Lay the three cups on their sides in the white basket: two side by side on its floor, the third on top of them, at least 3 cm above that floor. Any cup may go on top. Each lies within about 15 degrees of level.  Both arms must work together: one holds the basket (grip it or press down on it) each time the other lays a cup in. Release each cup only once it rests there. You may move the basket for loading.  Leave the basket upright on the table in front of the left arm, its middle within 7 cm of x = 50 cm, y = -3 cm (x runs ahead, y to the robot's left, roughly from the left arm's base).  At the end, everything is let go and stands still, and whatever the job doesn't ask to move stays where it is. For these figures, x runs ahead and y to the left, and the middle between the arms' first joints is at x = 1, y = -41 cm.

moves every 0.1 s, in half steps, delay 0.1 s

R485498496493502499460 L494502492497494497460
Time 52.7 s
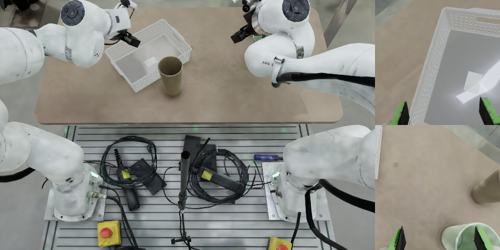C565 R545701432482580558580478556087e599620293 L439714439521582554582515444087e387616308

R471494489486506498460 L488504483492486497460
R444488481470512496460 L480500470486472493461
R429486479461518496470 L476496460480462489471
R419484481449522494479 L473494455475454489480
R420486483446524491489 L474496457473450488490
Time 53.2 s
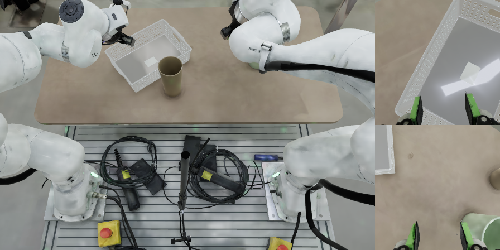C565 R533699427489592538585489551051e594618300 L435715432515587547594503465052e388617302

R425488483442522493500 L476494460473448488500
R425486483444524492500 L477494462472450486500
R430490481444524492500 L477496462472450486500
R428490482444522492500 L478498461472448486500
R426494481443524495500 L477506462472450486500
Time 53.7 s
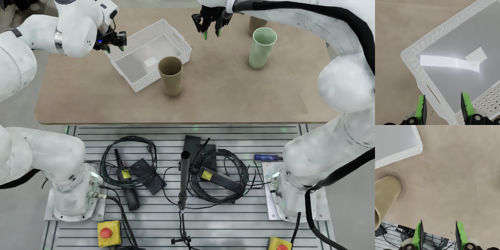C565 R513698421499599488595505532044e584619332 L428715422508596528598487515047e390618295

R426494481444524492500 L478510461475452487500
R423500475447522493500 L484520470477458488500
R421504470447522493500 L492526477481466491500
R437516467454518494500 L499528492488476492500
R451524469463514495500 L503524501491484495500
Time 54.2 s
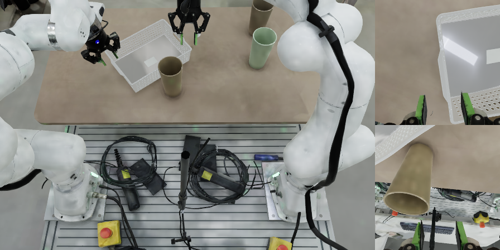C565 R494700414497581441599509507044e572634363 L423720414511599510583485554047e392618295

R472524475477512497500 L503510503497492497500
R487518480487508499500
R499506492496504500500 L503496501
hold
hold
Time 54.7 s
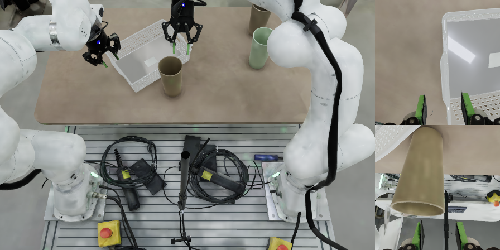C565 R489705409494570429600507498044e569641370 L423722414512599508580485559047e393617298

hold
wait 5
R503510492 L503514503
R504522485 L508526507
R503538472 L512550512
R501544462 L513564514
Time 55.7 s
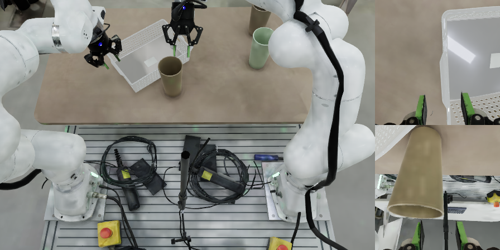C565 R489708407494570429600507498044e570640369 L424726414512599508579485559047e393617300

R499538463 L509560511
R498530470 L509546509
R499520483501500502460 L507528506500500500460
R500514489498500501460 L506522504500500500460
R500506496500500500460 L503510503502500499460
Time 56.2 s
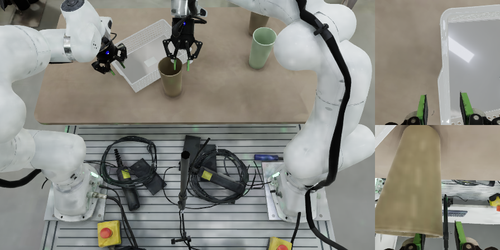C565 R489716399494570429600507498037e571636365 L426738416512599508579486559039e394616309

R500502500500500500469 L502504504502500499466
R498500501501500502479 L503500501500502500475
R498502501500500500489 L500500500500502500485
R500502500500500500494 L500500500500500500489
R500502500500500500494 L501500502500500500489
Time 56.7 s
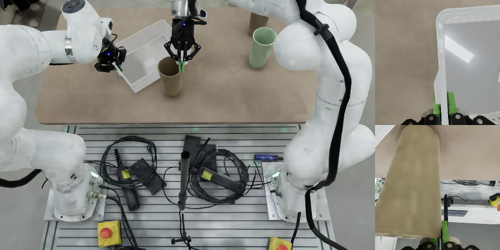C565 R489716399494570429600507498007e571635364 L426738416512599509579485559011e394615310

R500502500500500500494 L501500502500500500489
R500484500 L491500504
R500468500501498502494 L481500506500504500490
R492430506513490510494 L463500510500508500490
R485408511525482517494 L453500512500510500490
R468400521536476521494 L441500520500514500490
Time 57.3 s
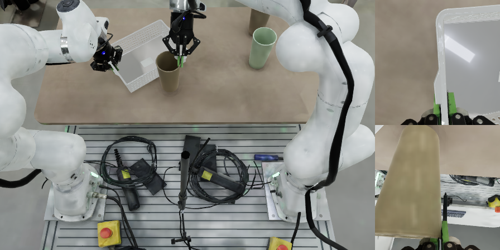C565 R488706400493574433599512504007e572634362 L421738417512599508581485556011e394615311

R454412529539472524494 L434500525500516500490
R432442544540470526494 L431500531500520500490
R425460549540470526494 L431500533500522500490
R420480551543470527494 L432500535500524500490
R418492552543470527494 L433500536498526501490
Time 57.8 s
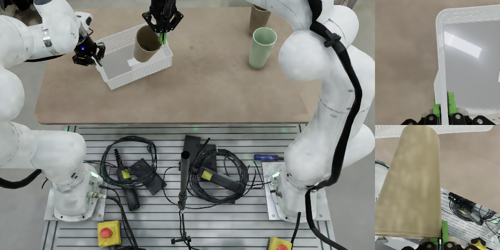C565 R472687409487592463588528538007e569630355 L404738424514599507590485541011e391615316

R419510549543470527494 L437500539498526501490
R421522548543470527494 L438500543500528500490
R423536548544470529494 L441502544500530500490
R426542544544470529494 L443500545498530501490
R428552541543470527494 L447500548498532501490
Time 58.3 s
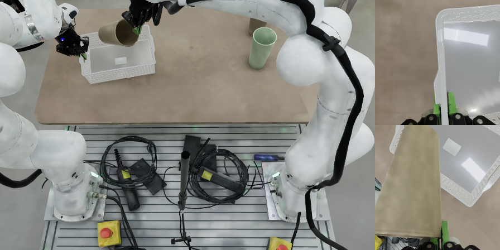C565 R450691422468595494565526572007e567630354 L387738433515599503598485516011e388616328

R430562540543470527494 L448500550500532500490
R434578538541470528494 L451502548500534500490
R439588534541472528494 L458500547498534501490
R454586525532478523494 L467500543498530501490
R464576518526482519494 L471500539498526501490
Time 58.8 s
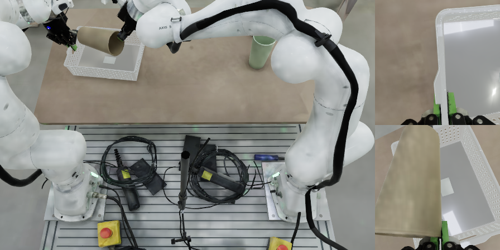C565 R433711431444582516538508592007e564634358 L375738445515599498598485486011e386619342

R480552513516488511494 L479502527500518500490
R486538508507496506494 L484500523498514501490
R494512501 L491500510500508500490
R496500502 L495500504
R499498503
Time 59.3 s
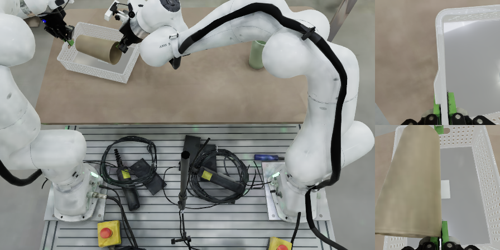C565 R428722432438576519531501595007e561640364 L372738451514599496595485473011e386621348

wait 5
R491512504
R484524507
R466548513
R455560516
R452562515
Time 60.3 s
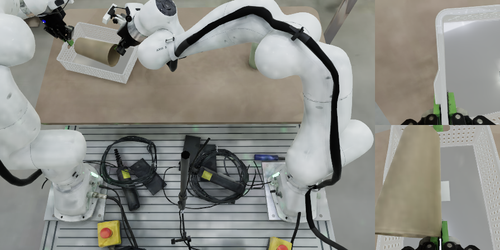C565 R424729434438576519531501595007e557644366 L371738451514599496595485473011e385621348

R456554515
R465542515
R469538514
R475530509
R482526508
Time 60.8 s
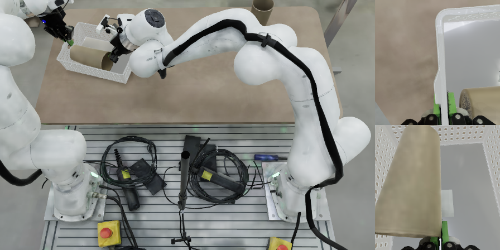C565 R414742437438576520531501595007e548657370 L371738451514599496595485473011e385621348

R489516505
R495512502
R500512500
R502512499
R502510499499500498514
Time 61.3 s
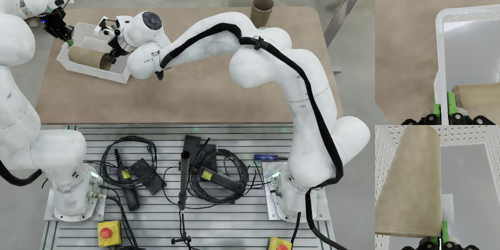C565 R412744437437575520531501595007e546660370 L371738451514599496595485473011e385621348

R502508499499500498513
R502508499499500498513
hold
hold
hold
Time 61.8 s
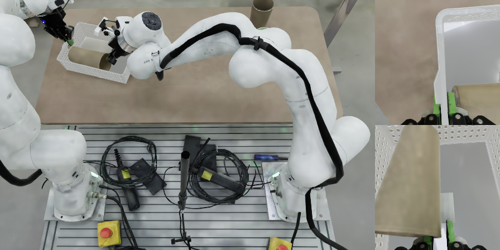C565 R412745437438576520531501595020e546659370 L372738451514599496595485473011e385621348

hold
R512486497
R524472494
R553442485498500495500
R572424479495502489500
R598420480490504478500
R611430483488504473500
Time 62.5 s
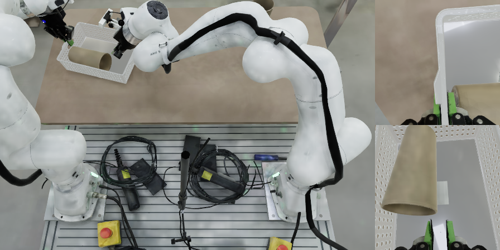C565 R424732435443580519532500595020e554647366 L372738451514599496595485473011e386621348

R620446488485504467500
R622450489485504467500
R623456491484506463525
R625458495484506463525
R623466496482506460522
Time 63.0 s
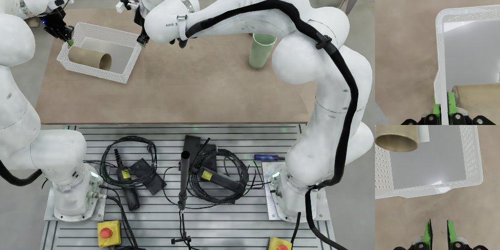C565 R456718433472595510538502593027e566631355 L372738451514599496595485473011e385621348

R623466496484506459513
R623468496484506459500
R623468496482506460500
R625472497481506458500
R623474500482506460500
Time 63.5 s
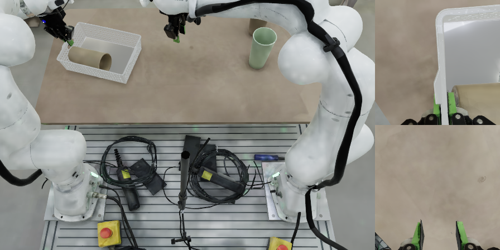C565 R491709432510599495544500590045e569629353 L372738451514599496595485473011e385621348

R620478499482504460500
R624480497483504462500
R625482497484504463500
R625486497485504465500
R625492497485504467500
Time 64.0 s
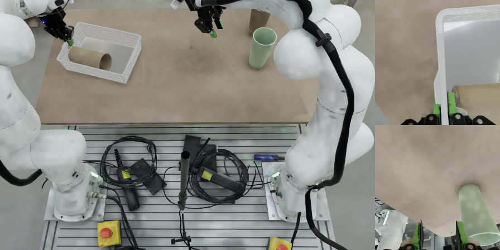C565 R526704432545587479549496587045e570631357 L371738451514599496595485473011e385621348

R623500496486504469500
R606510492489502476500
R587514489493500484500
R552518488496500491500
R531520491496500495500
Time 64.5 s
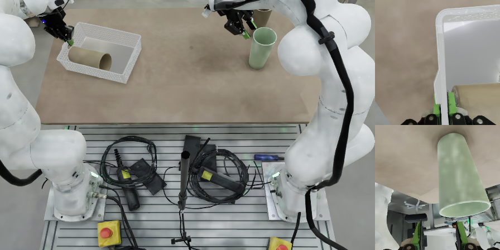C565 R554705431563572469551492585045e573630358 L371738451514599496595485473011e385621348

R509514496
R504504498
R497500499
hold
hold
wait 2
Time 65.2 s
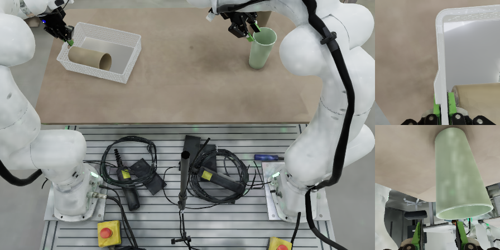C565 R556707430564570468551492586045e574630357 L371738451514599496595485473011e385621348

hold
hold
R506508495
R514514492
R525526487
R530532484
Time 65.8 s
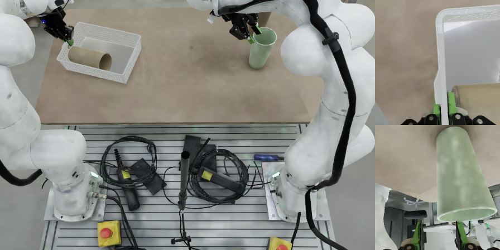C565 R558709429564570468551493586045e575629356 L371738451514599496595485473011e385621348

R528532485
R521526488
R512516492500500500460
R509510496500500500460
R504504500502500499460
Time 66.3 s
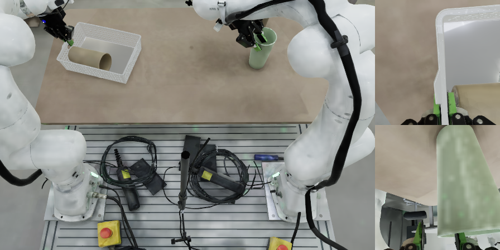C565 R564715426564570468551493586037e577627353 L371738451514599496595485473011e385621348

R503502501502500499469
R500500500500500500479
R501500502500500500488
R501500502500500500493
R501500502500500500494
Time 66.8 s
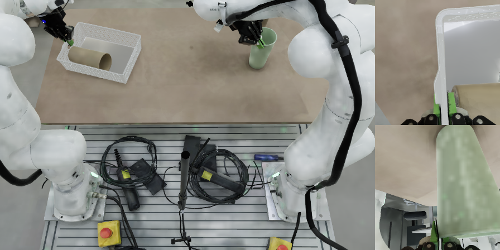C565 R564716425564570468551493586007e577626353 L371738451514599496595485473011e385621348

R499484503500500500494
R498466501
R461448502505498511494
R423444504509496520494
R386458505510494528494
R376476507510494533494
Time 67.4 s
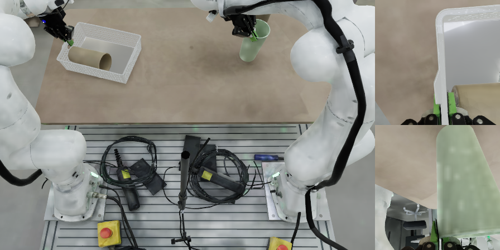C565 R553706426556578473550494587007e577625350 L371738451514599496595485473011e385621348

R370494512513492538494
R371496510515492539494
R372500507516492541494
R373502506517492543494
R377508509516492545494
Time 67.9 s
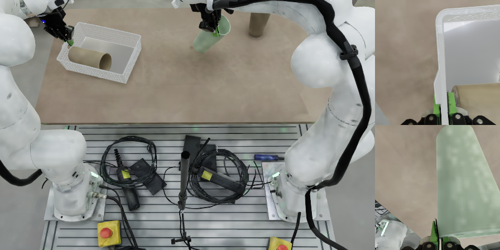C565 R517703429525596488544500590007e576624347 L371738451514599496595485473011e385621348

R376510507516492545494
R374512508516492545494
R374514508518490545494
R374518508518490545494
R374520508516492545494
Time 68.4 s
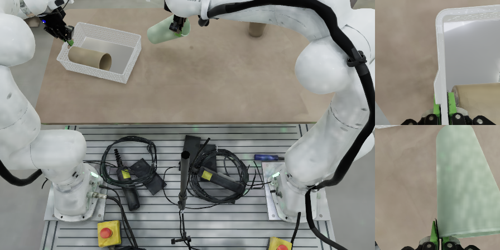C565 R483705432484599504535502594007e576623344 L371738451514599496595485473011e385621348

R371524510515492544494
R372528513514492542494
R374534512514492537494
R374538512514492536494
R393540511510494526494
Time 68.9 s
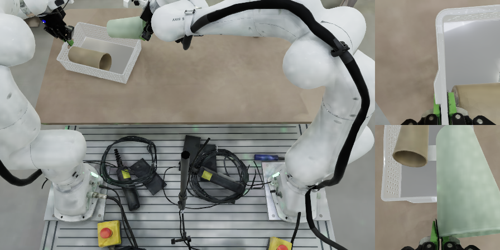C565 R450713434448584515528500596007e569628351 L371738451514599496595485473011e385621348

R414540512505496522494
R450530511503498512494
R468524508502498505494
R488510503
R493500503
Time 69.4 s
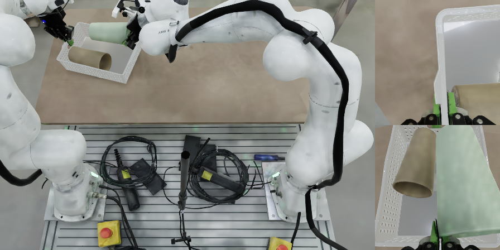C565 R434722436437576516525500597007e562637361 L371738451514599496595485473011e385621348

hold
hold
hold
R492512501
R485524505
R467548510
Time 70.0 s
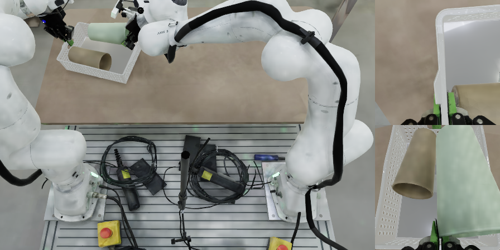C565 R433723436437576516525500597007e560639362 L371738451514599496595485473011e385621348

R458560514
R454562514
R458552514
R466540513
R470536511
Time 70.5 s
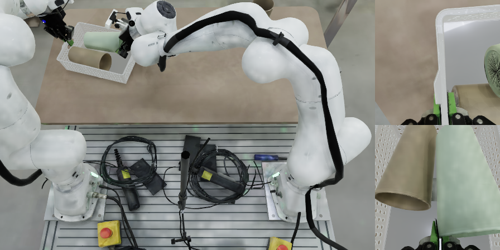C565 R423738438437576516525500597007e552650367 L371738451514599496595485473011e385621348

R477530508
R481524506
R489516505
R495512502
R500512500
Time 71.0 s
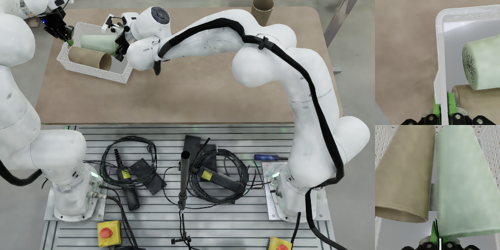C565 R418744440437576517525499597007e547657369 L371738451514599496595485473011e385621348

R500512500
R500510500500500500514
R502508499500500500513
R502508499499500498512
hold
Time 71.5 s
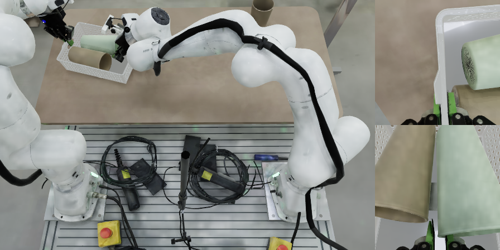C565 R418745440437576517525499597018e547657369 L371738451514599496595485473011e385621348

hold
hold
hold
R512488497
R524474494
R550446489498498496500
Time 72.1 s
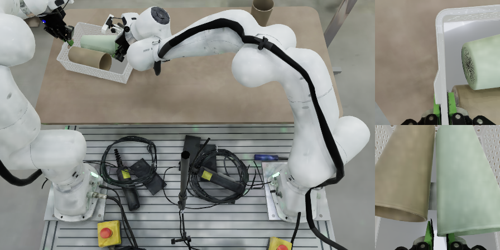C565 R419743440437576517525499597019e548655368 L371738451514599496595485473011e385621348

R564428487499496492500
R590424499498494481500
R603432511499492474500
R614448526499490468500
R612454531498488466500
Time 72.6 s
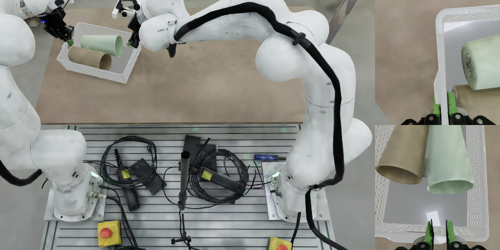C565 R441726441449585514520496598019e560639362 L371738451514599496595485473011e385621348

R611460534497486464526
R609460539499486463526
R611466538500488461523
R609468539500488461513
R607472540497486460500
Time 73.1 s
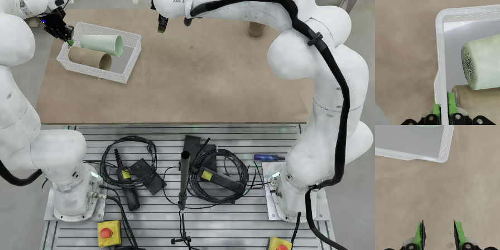C565 R472715451481598509506492599043e566634359 L371738451514599496595485473011e385621348

R609472543497486460500
R606476547499486459500
R605476545499484459500
R607478544496486458500
R610480545497486460500
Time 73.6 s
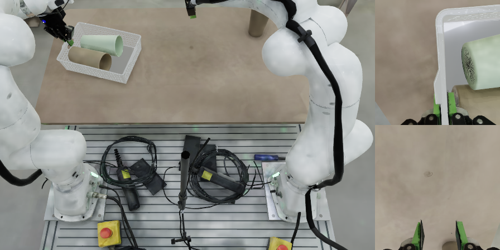C565 R503708462519598508491494599044e565637363 L371738451514599496595485473011e385621348

R609484548498486461500
R610486545498486461500
R611488547499486463500
R610492550500486465500
R611498547499488468500
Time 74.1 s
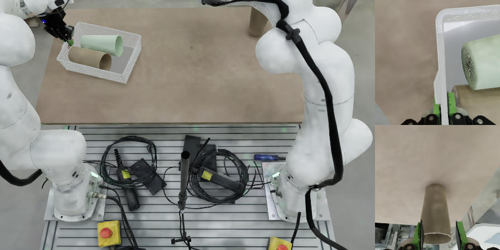C565 R534703475552585511478500597044e564642368 L371738451514599496595485473011e385621348

R610504545498490470500
R590514539499490478500
R573520531499492483500
R544522515498494490500
R526522508498496495500
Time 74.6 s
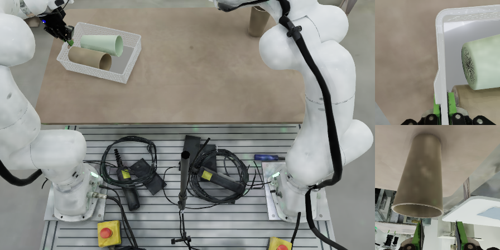C565 R559705485568571515472507596044e567642370 L371738451514599496595485473011e385621348

R506512504
R501506502
R496502502
R497504499
R497504499
R497504499
R497504499
R497504499
R497504499
hold
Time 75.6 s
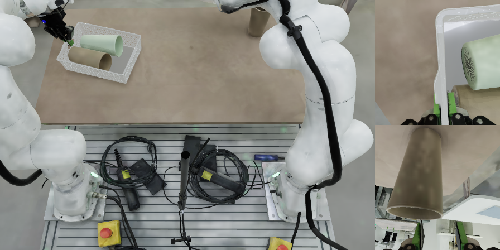C565 R561707486570570516471508595044e568642370 L371738451514599496595485473011e385621348

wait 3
R508506503
R516512506
R528524509
R533532509
R530530508
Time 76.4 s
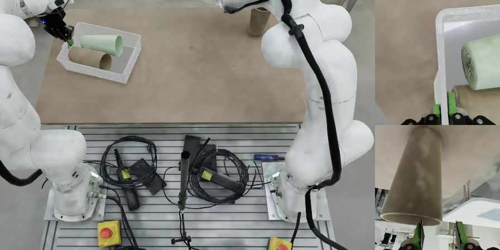C565 R565711487569571515471508595044e569642371 L371738451514599496595485473011e385621348

R525522506
R515512504502500499460
R510508502502500499460
R505504502502500499460
R503500501502500499469
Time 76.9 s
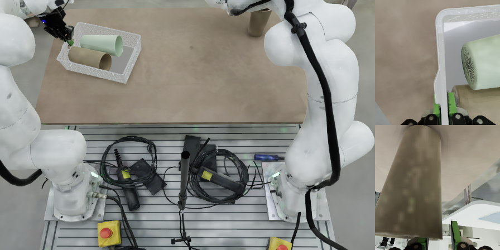C565 R570716488569571515471508595027e571642371 L371738451514599496595485473011e385621348

R503498501501500497479
R502498499499500498489
R500498500500500500494
R500498500500500500494
R501498502500500500494
R500482500
R498466501
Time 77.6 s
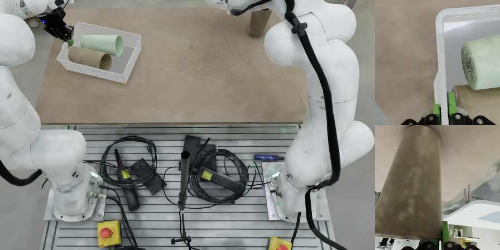C565 R570716488569571516470508595007e571641371 L371738451514599496595485473011e385621348

R464448488500504509494
R429444475498506516494
R395452461500508524494
R385466457500512529494
R380480457499512533494
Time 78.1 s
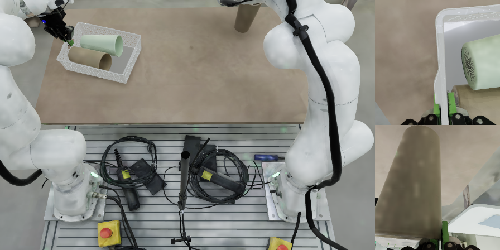C565 R553704482558580513474503596007e569640368 L371738451514599496595485473011e385621348

R380482457498512534494
R378488458498514536494
R381492459497516538494
R377496461498514540494
R377498461499514542494
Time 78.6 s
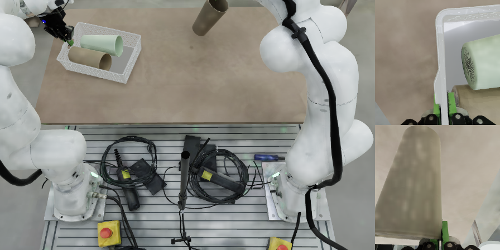C565 R520700471529596507486497599007e566640367 L371738451514599496595485473011e385621348

R378500458499514542494
R381502459499514542494
R382504461500514539494
R381508459500514539494
R378510458498514540494
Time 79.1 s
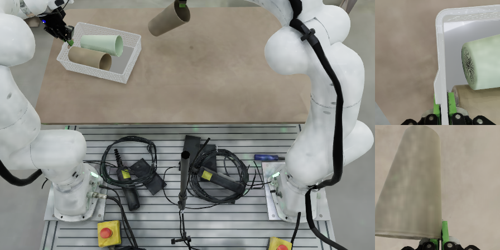C565 R487700460491599505501495600007e567636363 L371738451514599496595485473011e385621348

R379512460498514540494
R378516462499514538494
R377520461501512537494
R378526462501510532494
R381532468500510530494
